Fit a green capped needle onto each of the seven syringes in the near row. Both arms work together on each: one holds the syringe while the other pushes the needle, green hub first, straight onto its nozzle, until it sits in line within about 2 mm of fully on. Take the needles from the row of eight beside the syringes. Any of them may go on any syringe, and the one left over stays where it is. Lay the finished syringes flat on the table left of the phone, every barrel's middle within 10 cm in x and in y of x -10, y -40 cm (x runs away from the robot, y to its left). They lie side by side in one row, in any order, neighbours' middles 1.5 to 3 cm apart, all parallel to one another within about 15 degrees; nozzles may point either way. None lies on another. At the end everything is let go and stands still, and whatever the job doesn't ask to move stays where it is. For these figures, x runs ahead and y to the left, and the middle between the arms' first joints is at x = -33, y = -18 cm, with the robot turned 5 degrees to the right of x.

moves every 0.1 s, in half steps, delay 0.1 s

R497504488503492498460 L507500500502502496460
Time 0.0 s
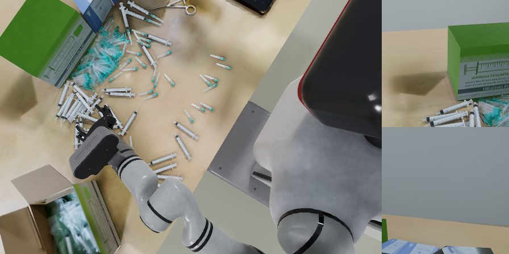C585 R511631387407525528529499596064e608624318 L440660273438556555566501575064e531624194

R495508477506484499460 L515502502505502492460
R491518450512464497460 L532504502510504485465
R485524429520450495479e536478560 L547506504514506477485e480480447
R484526419525442494491e528474570 L556506504514508473494e473474439
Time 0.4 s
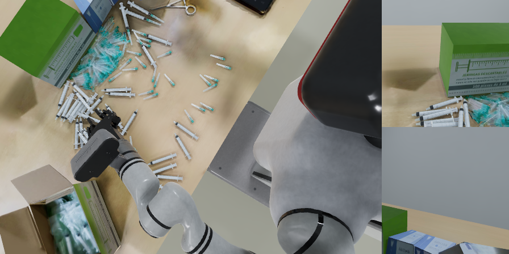C585 R509635377404525508505489599014e610623323 L446661275446558561568487572018e529622190

R488528418526442493500 L557506501511510472500
R486526415529442494500 L562508502509508469500
R485524413532440495500 L565508503508508467500
R485526418533442496500 L564506506505510466500
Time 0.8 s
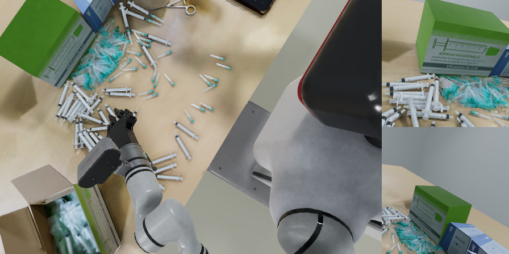C585 R506642357410533470459465584013e608618337 L461662276466564569567464566017e524618181

R485526420534442498500 L564506506502510468500
R485528418537442499500 L565504507499510471500
R485526420538444498500 L567504506496508470500
R487528421538446498500 L565502507491508470500
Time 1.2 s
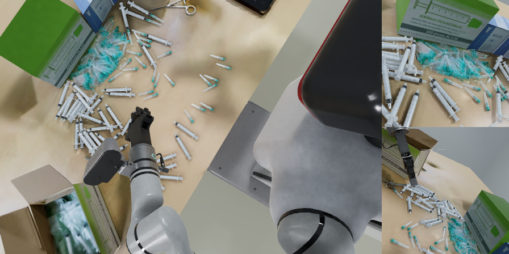C585 R503647342426543449433449554013e601615346 L473663277483569570561452563017e519616180

R487528424540446501500 L566504509490508471500
R487528424540446501500 L566502509487508475500
R486524422540446501500 L568504508484506477500
R487526424543446502500 L566504509481506481500
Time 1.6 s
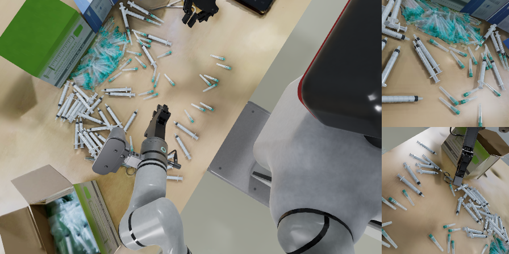C585 R501653326448560439421440508013e589612350 L487664278500577563553446566017e512616184

R486526422544446504500 L566504509480506482500
R485526420544446504500 L566502509479504485500
R485526420544448504500 L566502509476502487500
R483526422544448504500 L567504511473502490500
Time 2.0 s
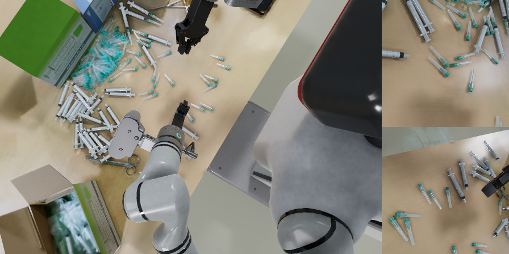C585 R498660310469578446428444460013e574608350 L500665279512586549546451574017e505618194

R483524422544448504500 L566502512475502494500
R484522423544452504500 L563500511475500497500
R485522425544454504500 L560502510476500498500
R487514444532466502500 L544500511484502500500e472486561
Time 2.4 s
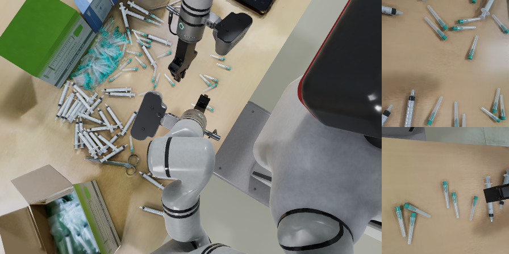C585 R496665295483593466449462423013e558603345 L513666281514594532543465583017e500618209

R492508463520480502500 L529500506488500500500e466480537
R499506487510492501500 L507500500494500501500
R500502493
hold
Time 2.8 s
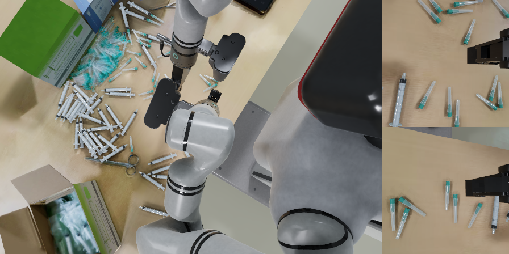C585 R495666290485595472456469416013e551601340 L517666282514595528543469585017e497616216

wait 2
R517506516505498497500 L494506490495504503500
R530512531509496495500 L489510481491506505500
R560522560518492491500 L473520460484510512500
R581530584526490489500 L462530441475514517500e461470500
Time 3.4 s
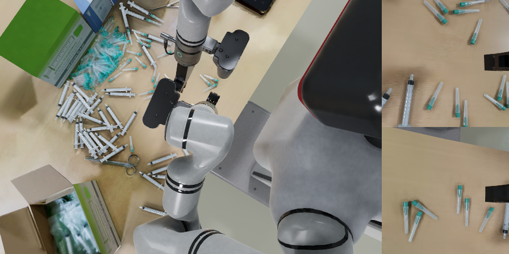C585 R503670298491598481460479411013e554601343 L513670275510598518549479585017e493614216

R590534595529492487500 L455534434471516518500e457466503
R588532596529492487500 L453532437474516518500
R568524574522494489500e529496532 L467522452482512513500
R544516550515496493500 L478514471488508507500
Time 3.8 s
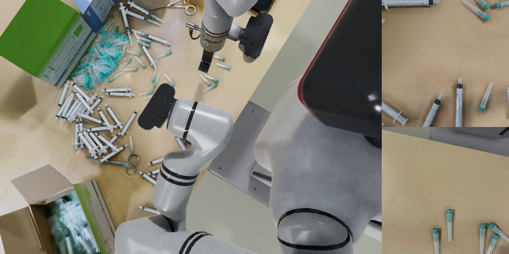C585 R518675314499600497464497407013e558602347 L506675265501600502558497582017e489610217

R521506523506498499500 L488506488493502504500
R507502508 L496502498e492492502
Le493492500
hold
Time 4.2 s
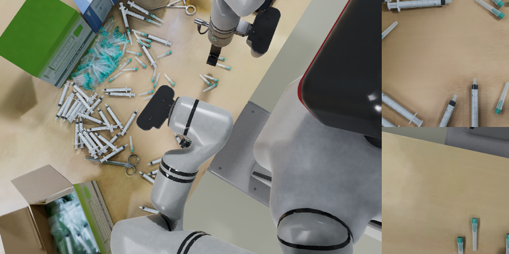C585 R521676316500600500465500406013e561602350 L505676263499600499559501581017e488609217

hold
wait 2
R519526496 L494526506
R536554490 L489554509502502499500
R531556486 L491552505
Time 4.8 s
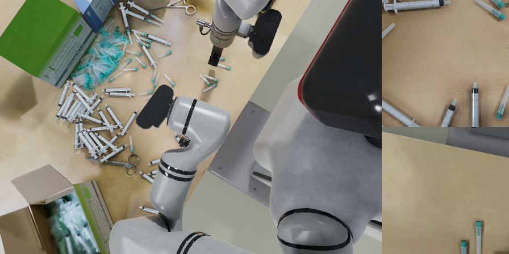C585 R525683316500600501464501407013e563604349 L503682264500600500559500580017e488610216

R514546489 L495540503
R503530493 L498526501
R502518496 L502516499
R500508496500500500495 L503508501500500500494
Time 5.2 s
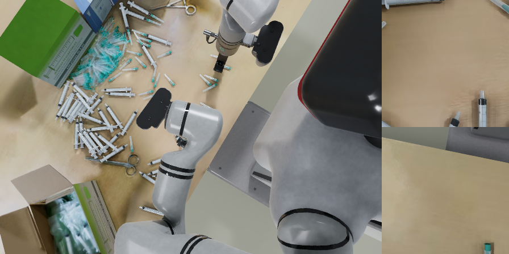C585 R526688315500600500464500407012e567607348 L503687264500600500559500581017e489611214

R500506496500500500495 L501506502500500500494
R499504494498500501491 L503502501500500500485
R499502491496500500494 L503500501500500500488
R498484492 L503492501500500500492
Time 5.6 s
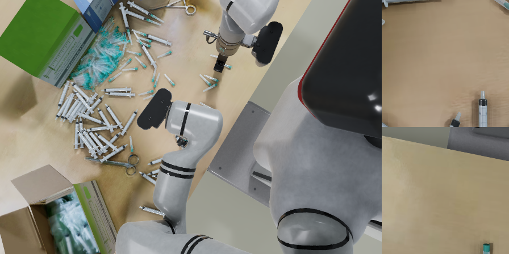C585 R526688316500600501464501407004e566606348 L503688264500600500559500581008e490611214

R498466492 L500482500500500500492
R458456485494502506500 L501466509503500498492
R424456476488504507497 L499454517505498497492
R394472464483506510497 L500466539517490490492
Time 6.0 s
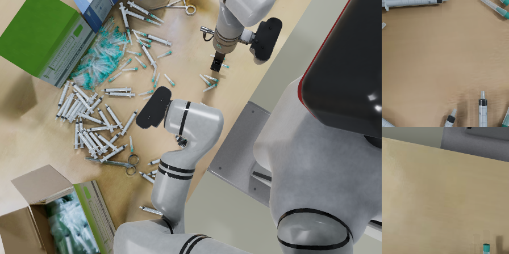C585 R519681313498600496462495408004e562604347 L503681266501600502558498581008e489610214

R383488454479508512497 L502482557529482482492
R378494450478508513497 L501492556529482482492
R380494449478508513497 L502494550526484484492
R394494433481506511497 L503496536519488489492
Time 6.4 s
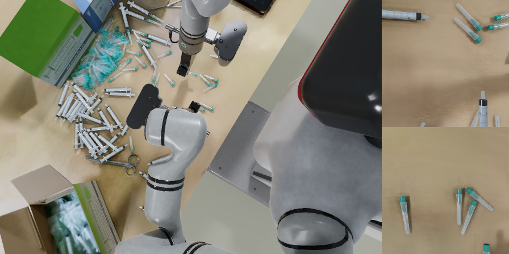C585 R494679306488598482458479412004e552601341 L504678278511597523548475584008e490611210

R411494418483504510497 L501500521511492491492
R443494425487502506497 L501500509504496495492
R470498443494500501497e472482473
R489498467e485486490
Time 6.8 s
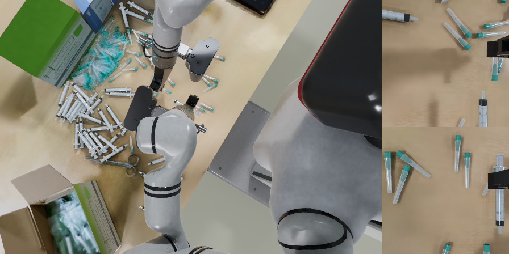C585 R482679293483595475456470415004e545598333 L504678281514595528543469585008e491612207

R494496487
hold
hold
hold
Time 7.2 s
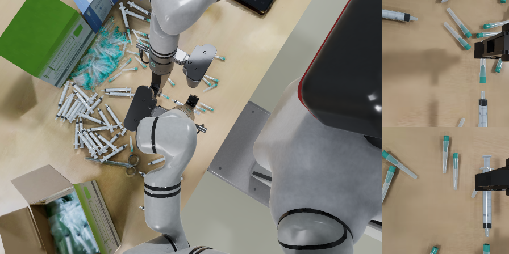C585 R481678291483595474457469415004e544597332 L504678281514595528543469585008e491612207

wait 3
R505500497
R511500496
R514500496
R513502499
R514502496
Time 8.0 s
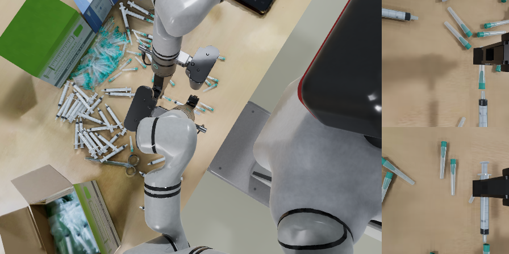C585 R483678290483595474457469415004e544598333 L504678281514595527543469585008e491612207

R517500494e504494519
R510500497e501490518
hold
hold
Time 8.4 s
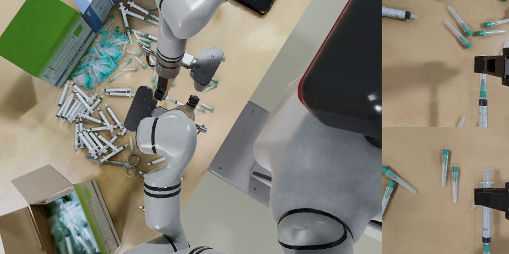C585 R485678289483595474457470415004e545597335 L504678281514595527543469585008e491612207

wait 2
L499500498500500500514
R500500500 L499500498500500500509
L498492497500500500507
L499484494
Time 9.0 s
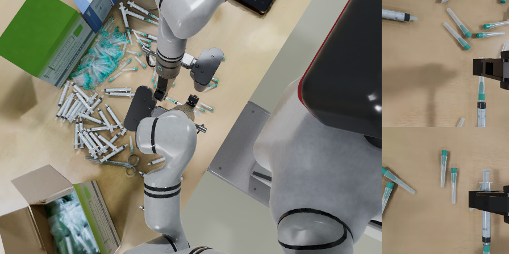C585 R485678289483595474457469415004e545597336 L504678281514595528543469585017e491612207

R511502522 L496466481
R523502538e519494540 L492452472
R548504576505502497497e542496566 L492472456492516507500
R562502603505502497497 L494496443485532514500
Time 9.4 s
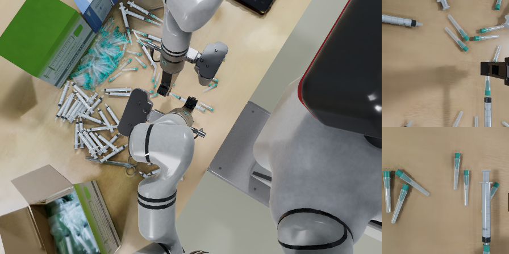C585 R489678296483595474457470415004e550597342 L502670276513596526547471583017e488609205

R576506622507502496497 L497510434482538516500
R579508623507502496497 L495514430483538515500
R581506622507502496497 L493516427483538515500
R583506623508502493497 L492518425482538516500
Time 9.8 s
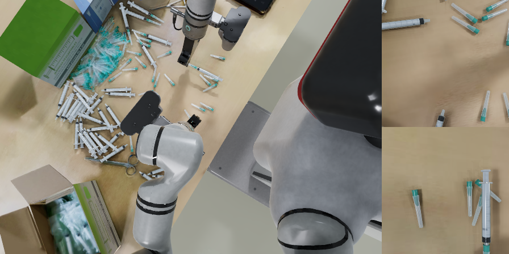C585 R507680322486597479457475413004e567595357 L502674261507599510574488566017e484605204

R582506621506502494497 L493516434482534513500
R580504620507504496497 L494512443486530511500
R578504617507504496497 L495508461491520508500
R573502613507502496497 L496506474494512506500
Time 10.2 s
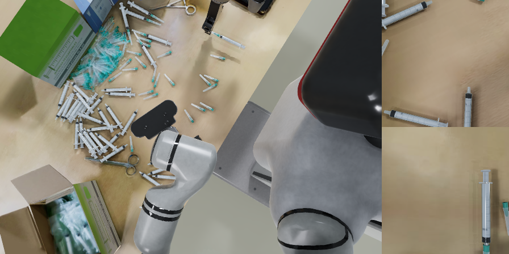C585 R523680345489598484457481412004e581593365 L501676252501600501585499552017e483603202

R557518590505504497497 L498504485497506502500
R542532566e536512497 L499502491
R520534530 L501500495
R510534508 L502500496
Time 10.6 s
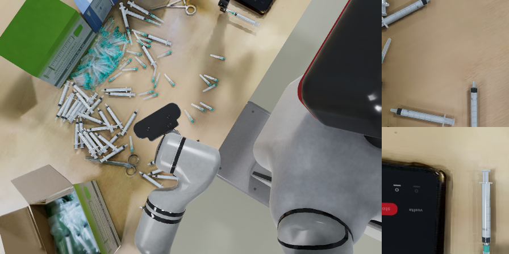C585 R530685357490599486455483412004e588592367 L500676251500600501586500551017e483603202

R500516496498500501514 L502500496
R501502497499500498509 L502500496
R499498498499500498506
hold
